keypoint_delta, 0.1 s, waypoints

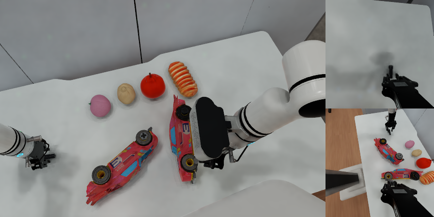R 96 577 169, -27 96 0, -2 0 100, 20. L -338 712 207, -4 99 14, -19 -14 97, 31. Camera 748, 0 89 45, 100 0 0

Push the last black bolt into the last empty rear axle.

R490502501499499519500499478 L499510501499499505501500497
